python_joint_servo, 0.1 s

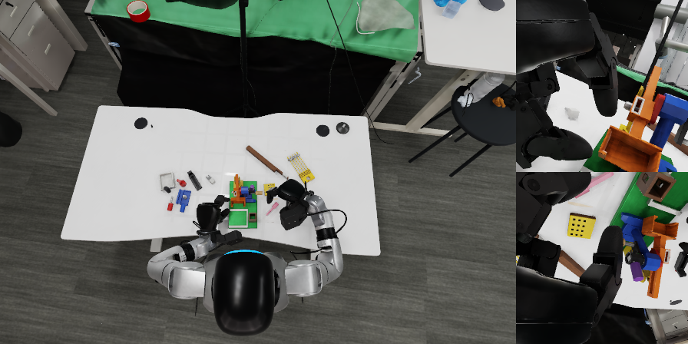R joints -9 -36 9 4 -22 -32 33, 243 -96 106, -22 40 -89, 61 77 19, 42, tips 2 60 135, 0 111 130, -42 45 65. L joints -13 39 -71 3 9 21 76, 261 83 60, 60 -37 -70, -74 7 -67, 31, tips 14 -65 127, 12 -103 132, -36 -43 61. Camera -3 -33 1091, 36 0 -93, -2 -100 0
right.servo_j([-0.158, -0.633, 0.153, 0.076, -0.376, -0.561, 0.575])
right.gripper.move(0.042)
right.move_thumb(0.002, 0.060, 0.135)
right.move_index(0.000, 0.111, 0.130)
right.move_middle(-0.042, 0.045, 0.065)
left.servo_j([-0.228, 0.689, -1.246, 0.044, 0.159, 0.369, 1.332])
left.gripper.move(0.031)
left.move_thumb(0.014, -0.065, 0.127)
left.move_index(0.012, -0.103, 0.132)
left.move_middle(-0.036, -0.043, 0.061)

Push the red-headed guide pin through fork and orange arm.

right.gripper.move(0.047)
right.move_thumb(0.003, 0.060, 0.135)
right.move_index(0.000, 0.110, 0.130)
left.servo_j([-0.194, 0.710, -1.201, -0.009, 0.103, 0.401, 1.324])
left.gripper.move(0.029)
